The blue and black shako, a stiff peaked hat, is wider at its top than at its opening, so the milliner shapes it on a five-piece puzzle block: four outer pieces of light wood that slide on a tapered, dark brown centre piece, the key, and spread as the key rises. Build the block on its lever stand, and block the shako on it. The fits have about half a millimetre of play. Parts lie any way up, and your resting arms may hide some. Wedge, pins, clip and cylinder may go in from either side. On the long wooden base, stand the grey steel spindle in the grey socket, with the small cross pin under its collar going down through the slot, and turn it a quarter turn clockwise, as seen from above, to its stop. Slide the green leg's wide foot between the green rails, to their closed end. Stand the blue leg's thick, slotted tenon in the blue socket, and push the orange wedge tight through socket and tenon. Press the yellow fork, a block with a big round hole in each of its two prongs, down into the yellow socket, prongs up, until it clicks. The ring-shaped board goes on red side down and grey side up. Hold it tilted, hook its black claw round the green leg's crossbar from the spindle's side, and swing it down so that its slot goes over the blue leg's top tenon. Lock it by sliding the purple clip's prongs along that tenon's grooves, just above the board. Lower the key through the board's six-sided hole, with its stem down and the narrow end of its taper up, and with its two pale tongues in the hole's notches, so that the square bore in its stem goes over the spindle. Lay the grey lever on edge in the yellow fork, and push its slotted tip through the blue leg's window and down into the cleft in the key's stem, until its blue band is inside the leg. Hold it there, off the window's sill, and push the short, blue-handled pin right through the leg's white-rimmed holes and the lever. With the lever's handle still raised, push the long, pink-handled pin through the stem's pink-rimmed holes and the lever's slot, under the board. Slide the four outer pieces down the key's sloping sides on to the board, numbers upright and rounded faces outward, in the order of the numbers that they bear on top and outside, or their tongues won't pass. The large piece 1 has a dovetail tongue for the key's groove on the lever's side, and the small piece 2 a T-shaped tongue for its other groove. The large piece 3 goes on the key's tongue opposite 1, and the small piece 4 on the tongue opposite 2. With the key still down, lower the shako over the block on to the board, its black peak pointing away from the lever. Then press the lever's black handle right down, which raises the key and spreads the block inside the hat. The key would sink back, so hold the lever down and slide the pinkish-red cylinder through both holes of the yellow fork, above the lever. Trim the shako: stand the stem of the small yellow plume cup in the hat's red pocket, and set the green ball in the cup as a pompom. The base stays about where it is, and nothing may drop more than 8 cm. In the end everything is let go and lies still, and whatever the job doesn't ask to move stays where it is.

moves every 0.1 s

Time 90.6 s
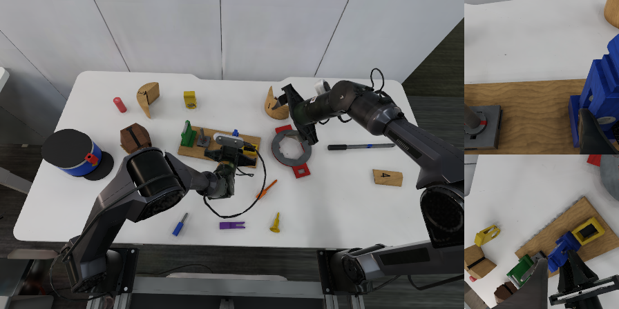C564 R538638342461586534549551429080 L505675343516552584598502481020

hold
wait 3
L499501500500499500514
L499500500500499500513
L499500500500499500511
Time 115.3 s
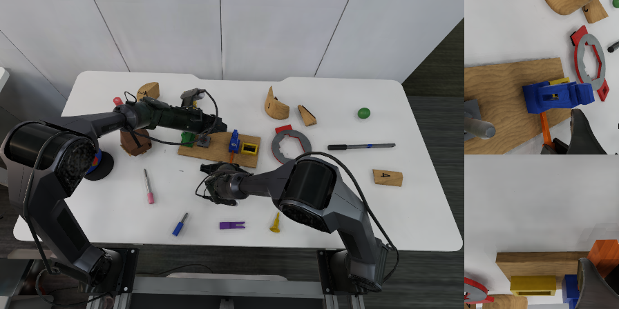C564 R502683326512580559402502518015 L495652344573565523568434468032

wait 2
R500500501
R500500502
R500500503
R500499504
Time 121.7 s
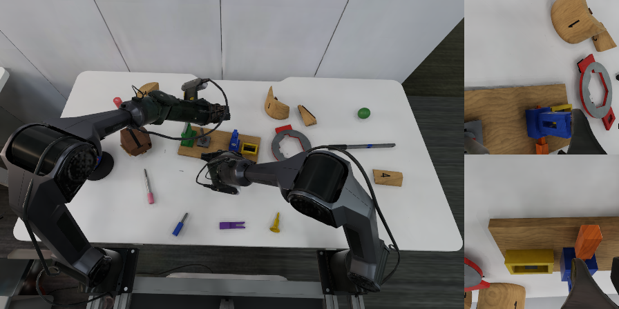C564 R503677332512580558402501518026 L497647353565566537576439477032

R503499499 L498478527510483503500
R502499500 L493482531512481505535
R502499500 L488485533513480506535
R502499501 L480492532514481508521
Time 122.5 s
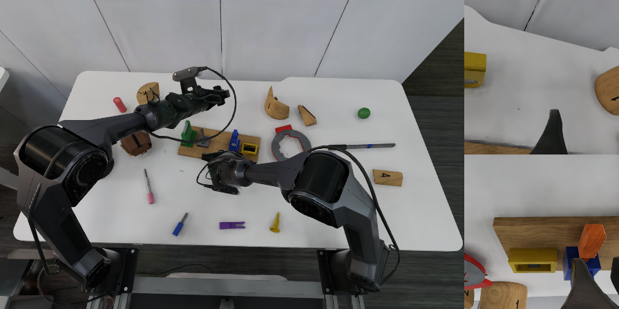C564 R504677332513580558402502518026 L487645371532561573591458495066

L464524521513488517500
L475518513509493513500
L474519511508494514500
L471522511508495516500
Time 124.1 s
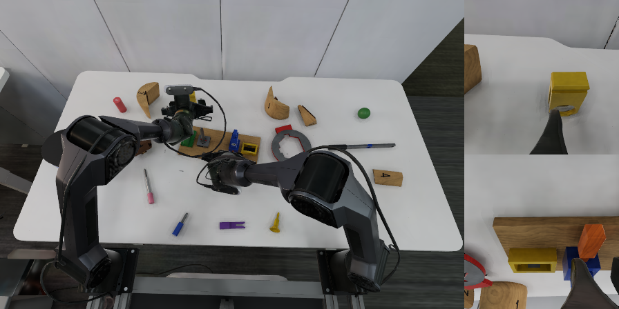C564 R503677332513580558402502518026 L467664379499552586600495504066

L489505505502500506500
L491503504501500505500
L493500503502500504500
L495498503502500503500
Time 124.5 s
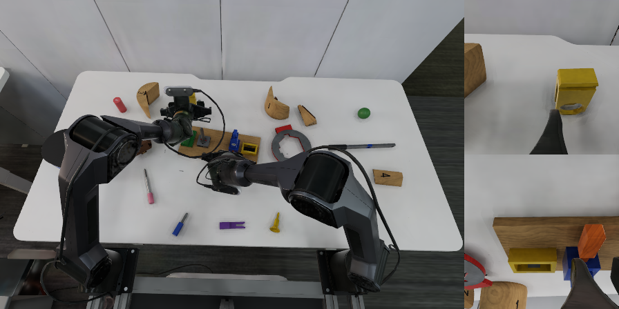C564 R503677332513580558402502518026 L465665380498552585600498504066

L495498503502500502500
L495498503
L495498503
L496499502
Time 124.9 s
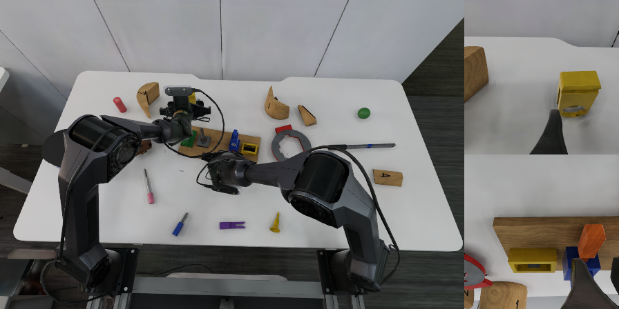C564 R503677332513580558402502518026 L464665380497551586600499504066

L498499501
hold
hold
hold
L499505508
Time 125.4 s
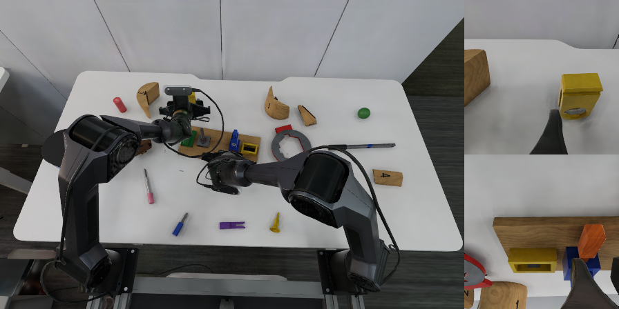C564 R503677332513580558402502518026 L464665381497550586600500504066

L499510516
L498513522499499501500
L500514523
L501510516
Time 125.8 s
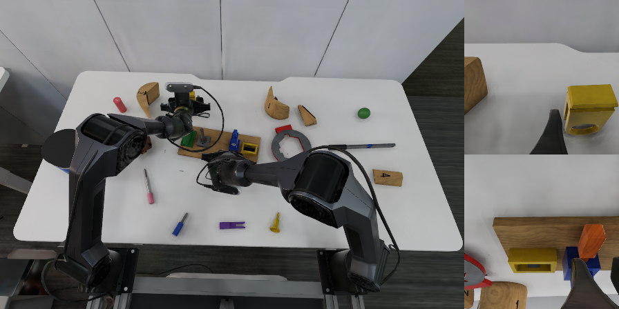C564 R503677332513580558402502518026 L463668388495550587600502504066

L501511512
L501512511
L501512511
L501509507
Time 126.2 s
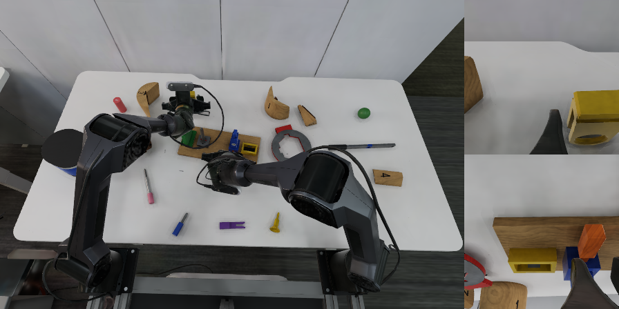C564 R503677332513580558402502518026 L463672391495550586600502505066

L502506507
L503504507
L503503508
L502502505
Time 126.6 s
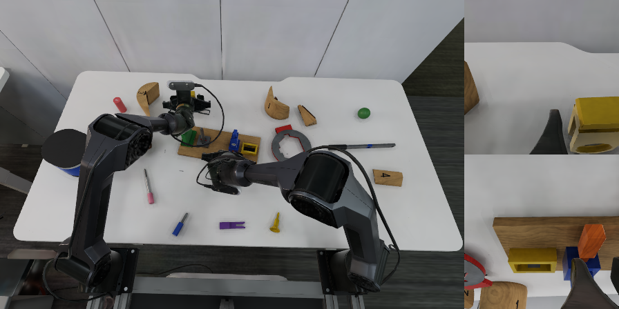C564 R503677332513580558402502518026 L463673394495550586600502505066

L502502506
L502502507
L502501506
L501501503
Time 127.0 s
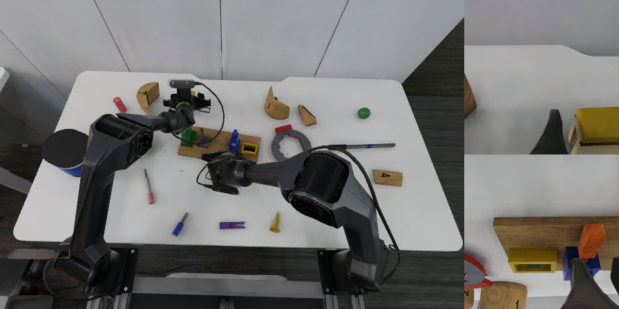C564 R503677332513580558402502518026 L463674396495550587600502504066

L501501501
L502501500499500498460
L502501500499500498460
L502501500499500498460
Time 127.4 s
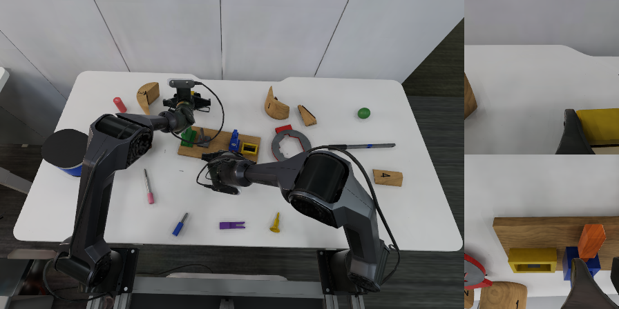C564 R503677332513580558402502518026 L463674396495550586600502505042

L502501500499500499460
L502501500499500499460
L502501500500500499460
hold
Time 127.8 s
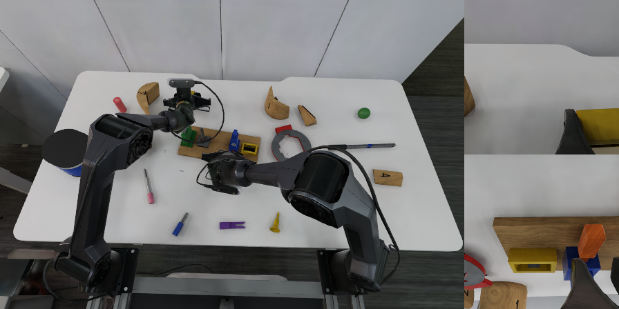C564 R503677332513580558402502518026 L463674396495551586600501505042

hold
hold
hold
R499497498499502504500
R498495496498504508500
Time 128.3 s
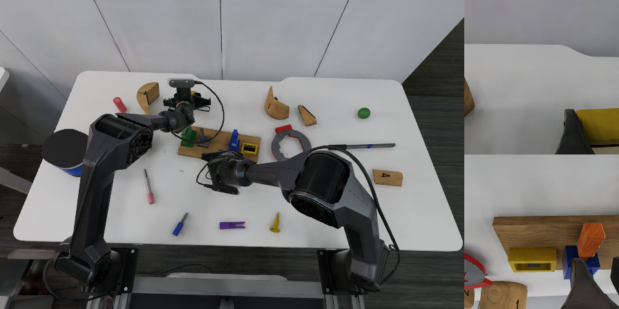C564 R503676332512580558402501519026 L463674396496551586600501505042

R498493493496507514500
R498494489494510518500
R498496486492512521500
R499497485491513521500
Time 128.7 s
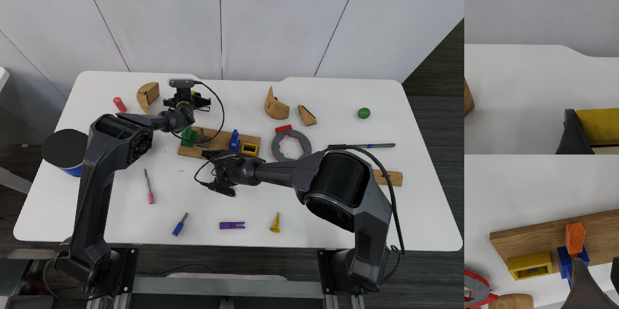C564 R502673328502585553405485528026 L463674396496550586600500505042

R498495486491513521500
R497492486492513522500
R496487487493513523500
R495484488493514524500
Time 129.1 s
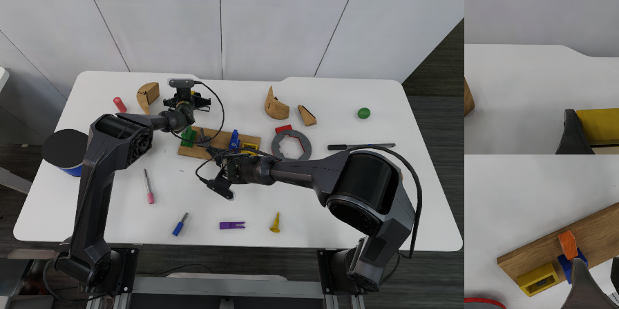C564 R501669324490588547416467543026 L463674396496550586600500505042

R495484489492514523500 L500494499
R496485489492514523500 L500487499
R497485489492513522522 L502474499499501499490
R497485489492514522522 L504460499499502498490
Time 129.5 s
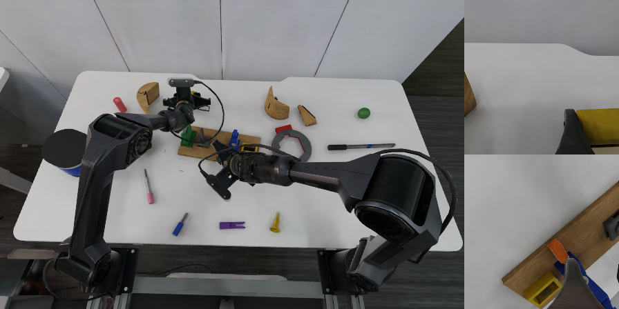C564 R500663320476587543433453557041 L463672396496552585600501505042

R497486492493513520511 L512450497499505493490
R497487493493512519500 L519447496499508490490
R497489495494510517500 L523450494498509488490
R498489495494510516500 L523454489497511488490
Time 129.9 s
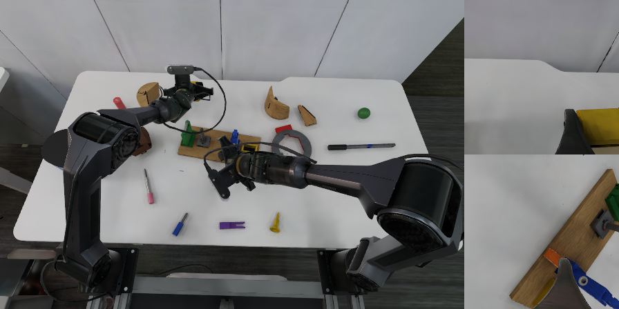C564 R499658317465584541449446567047 L469658394508554584599490497042

R498488496494510516500 L523455484496512488490
R498488496494510516500 L523456482496512489490
R498487497495510516500 L523457478496513489490
R498487497495510516500 L523458474496513489490
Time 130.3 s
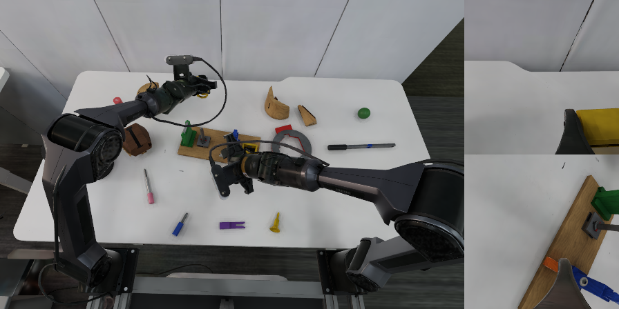C564 R499654315457581541465444575047 L476647389525557578597478485042

R499487498494510516500 L522460472495513489490
R499487499495509516500 L522462469496514490490
R500486499495509516500 L521464466496514490490
R500486499495509516500 L522465464496515490490
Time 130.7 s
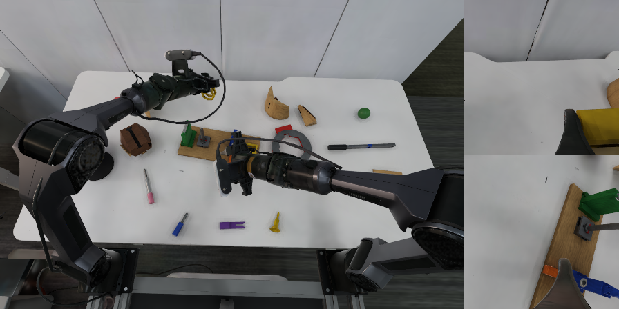C564 R499650314449576541481444580047 L482638379541558570591467474042

R500490500496507512500 L516472474498510493490
R500490500496507512500 L516472473498511493490
R500489500496507513500 L517471470498511492490
R501486501496509514500 L521468464497513491490
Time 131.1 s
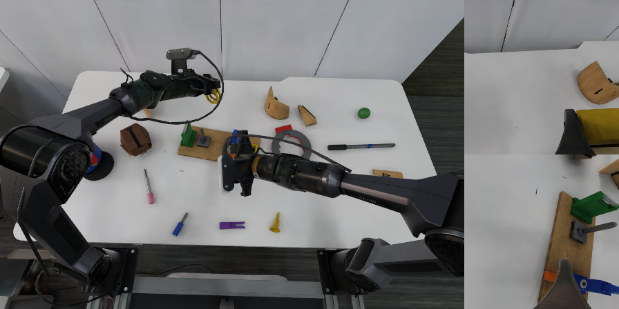C564 R499646314444571542493445583047 L487632371552558563585459467042

R500489501497507512500 L517472471499511492490
R501489502496507512500 L516472470499511492490
R501488502496508513500 L518471467499512491490
R502486502496509514500 L520467463499514490490
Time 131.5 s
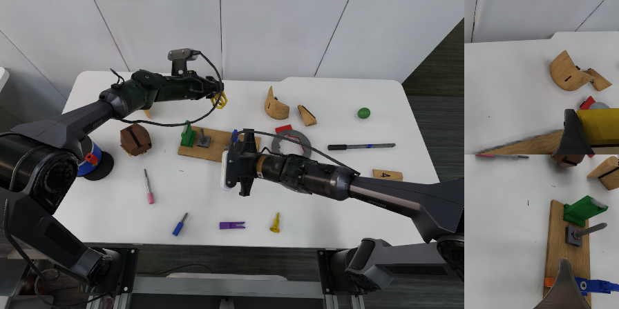C564 R499643314440567544505449586047 L491626362563555555578451460042

R501488502497507512500 L517470469500512491490
R502488503497507513500 L516468469501511491490
R503486504497508514500 L516466467501511490490
R504484504497509515500 L517464464501512490490
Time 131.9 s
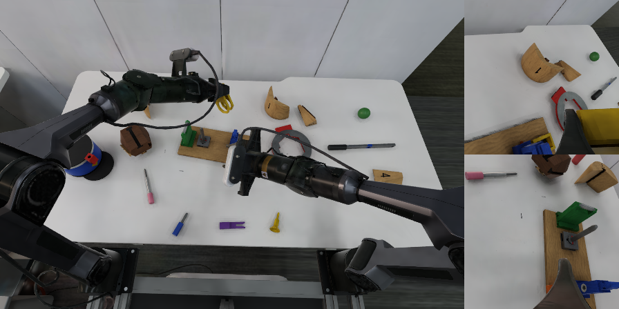C564 R500639314435561546518453587047 L496619354573550547569444453042

R506480505496511519500 L516463464501513489490
R507478507495512521500 L516465463502513489490
R509476508495513523500 L514470468502512491490
R510475509494513524500 L511474474502510493490
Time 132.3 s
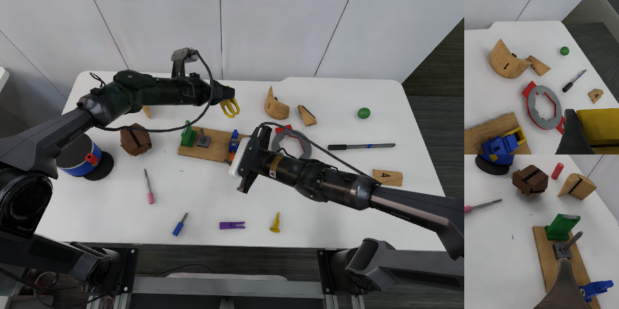C564 R502633315430550552537464585047 L499612345581544538558439447042

R512475509495513524500 L508480482502507495490
R513475510495514524500 L505484487502504496490
R515476511495514524500 L504487491502503497490
R516476513496514523500 L504487492502503497490
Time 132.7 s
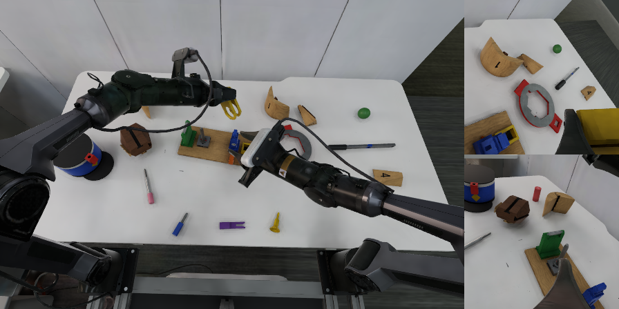C564 R506626317428537559556480580047 L500611343583543536556437445042

R512483510497510517500 L504487492502503497490
R511485510498508515500 L504487492502503497490
R511487510499508514500 L503489493502502498490
R511487510499507514500 L502493496
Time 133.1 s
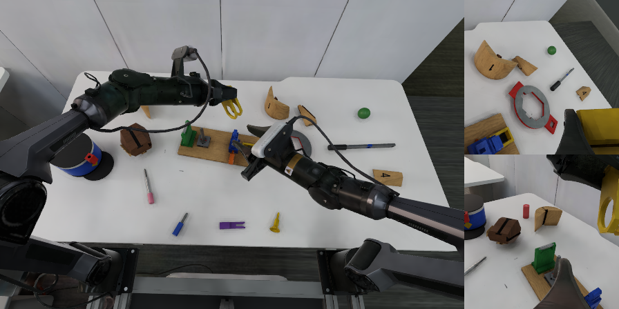C564 R508622320429528565565492575047 L501608342584541535554437443042

R510488510499507512500 L501497498
R508490510499506511500
R507491509500506510500
R507493508500505508500
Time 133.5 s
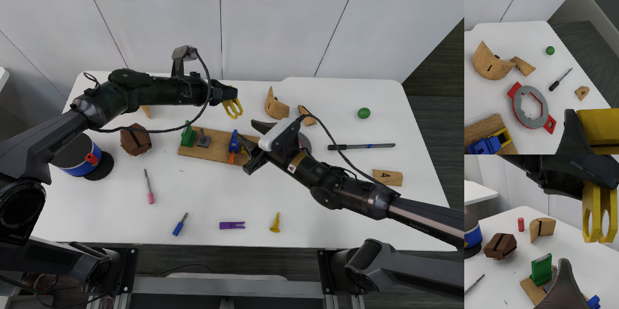C564 R510619322430522568570499572047 L501608342585540535553437443042

R505496509500504507500
R504497510500504506500
R503499509500503505500
R502500507500502503500
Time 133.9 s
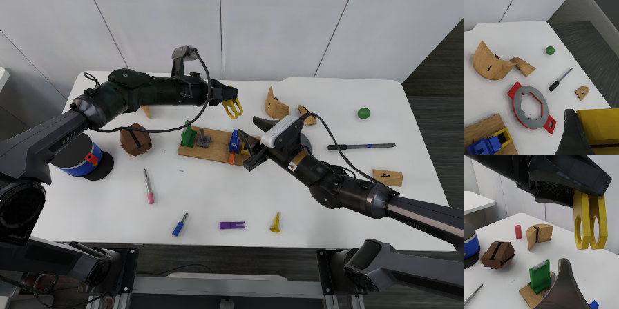C564 R511618324431519570572503570047 L501608342585540535553437443042

R502500506500502502500
R501500505
R501500505
R501500504
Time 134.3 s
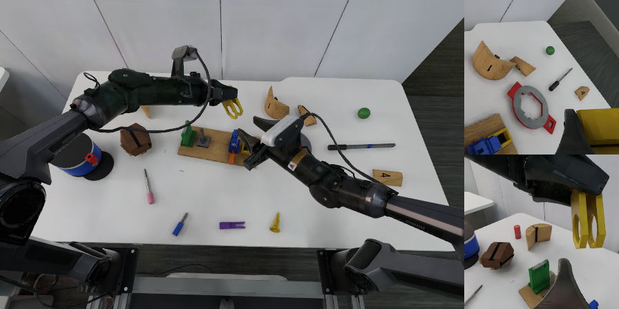C564 R511618324432519570572503569047 L501608342585540535553437443042

R501499504
R501498503
R501498502
hold
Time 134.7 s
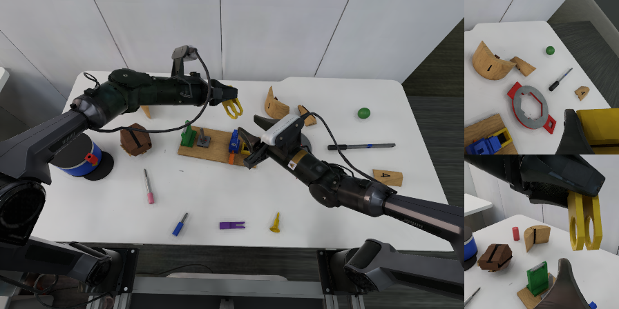C564 R511618325432518571573503568047 L501608342585540535553437443042

hold
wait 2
R494501507
R488503514501499500500
R486505517
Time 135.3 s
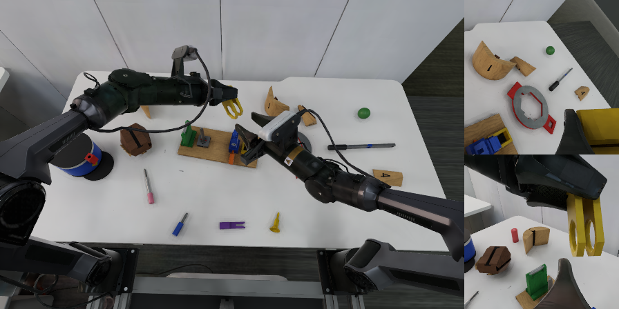C564 R509619328432518572573504568047 L501608342585540535553437443042

R486505516502499499500
R490504509
R491502507
R491502507
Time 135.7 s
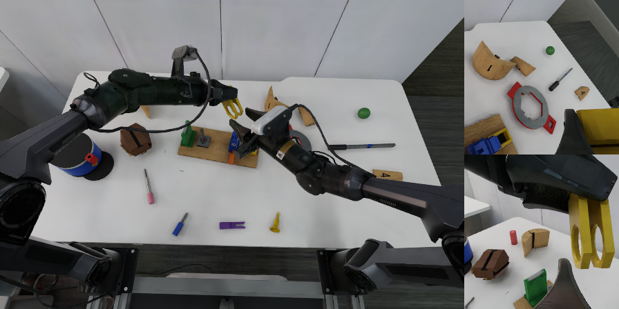C564 R506620332432518572573504568047 L501608342585540535553437443042

R493501505
R493501504
R493501503
R492501504
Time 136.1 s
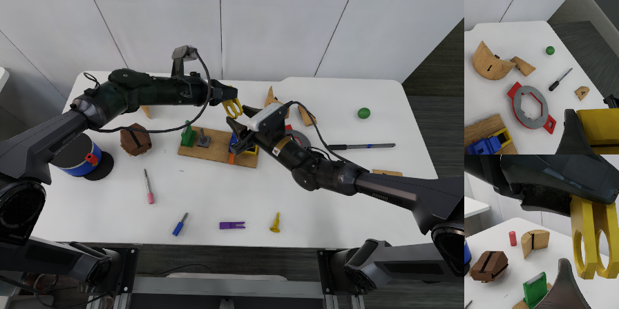C564 R504620334432518572573504568047 L501608342585540535553437443042

R494501503
R494500503
R493500503
R493500503
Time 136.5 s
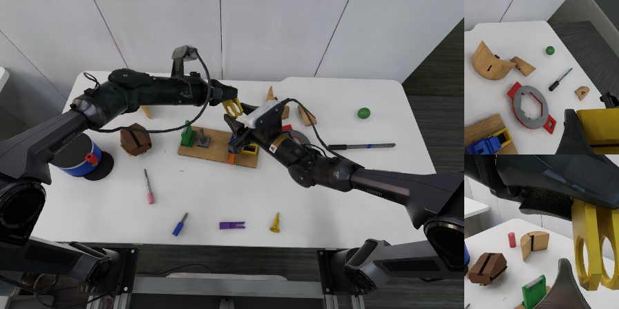C564 R503620336432517572573503568047 L501608342585540535553437443042

R495501501
R496501499
R497501498500499499460
R497501498500499499460
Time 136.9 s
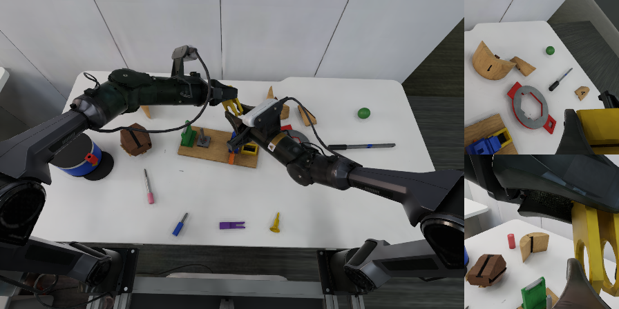C564 R502620337432517572573503568028 L501607342585540535553437443042

R497502497500499499468
R499502499500499499478
R499502499500499499478
R499502499500499499478
R499502499
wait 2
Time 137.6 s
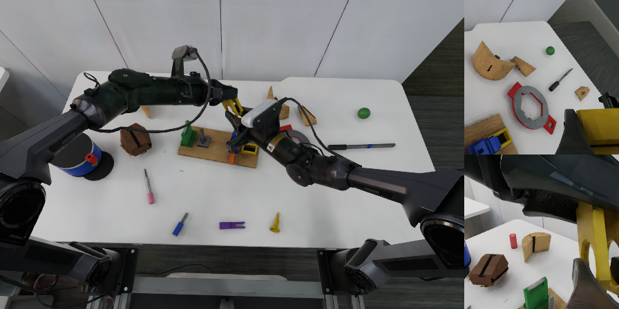C564 R501620336432517571573503569023 L501607342585540535553437443042

hold
hold
L500500499500500500515
L501500499500500500515
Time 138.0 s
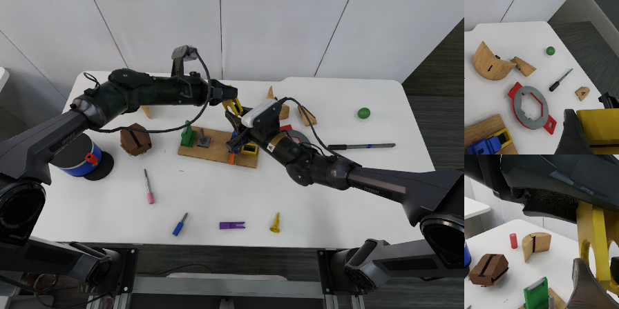C564 R501621336432517571572503569023 L501607342585540535553437443049

L500500499500500500513
L500501499
R501497500
R501497500
R501497500
R501497500 L493497497
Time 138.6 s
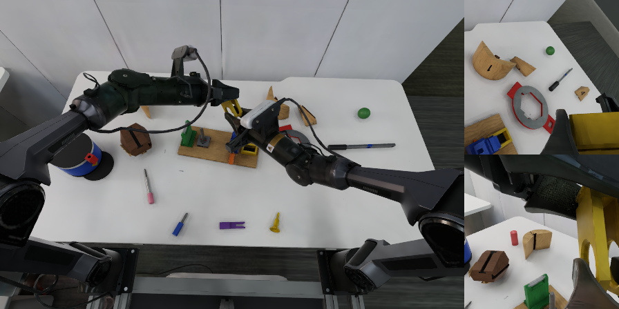C564 R501621336431518570572503569023 L501607341585540535553437443056

R501498500 L487493495
R501498501 L485492495
R501498500 L485493495
L486494495
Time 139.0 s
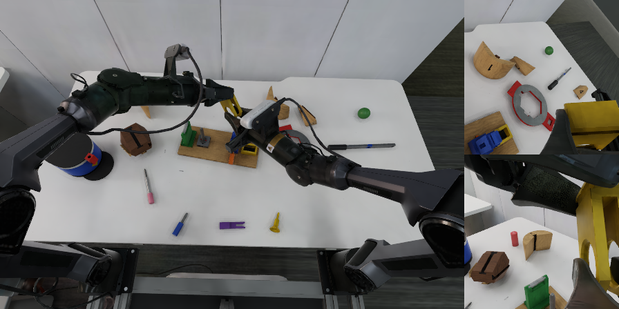C564 R501621336431518570572502570023 L497605339585540535553438442056

L488496496
L489497496
L490498497
L490499498
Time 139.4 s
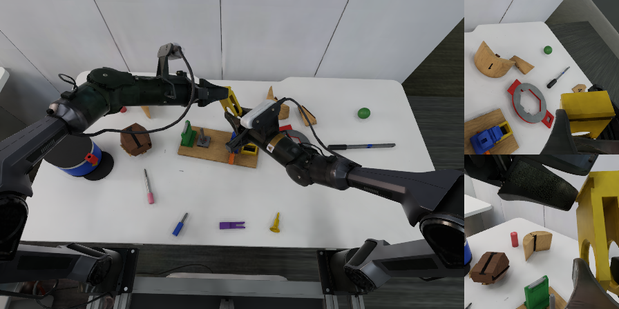C564 R501621336431517570572502569023 L494603338585539534552438442056

L490499498
L490500499
L493501499
L495501500
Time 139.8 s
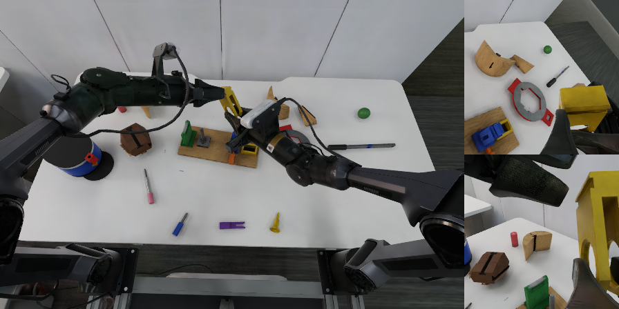C564 R501621336431518571572502569023 L493603337585539534552438442056

L496502501
L496502502
L497502502
L497502502
L498502501
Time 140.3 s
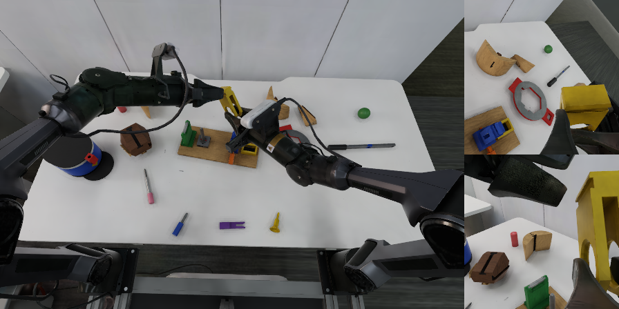C564 R501621336431518571572502569023 L492603337585540535553438442056

L498501501
hold
hold
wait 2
R504506505496503501490 L488502500500497503500
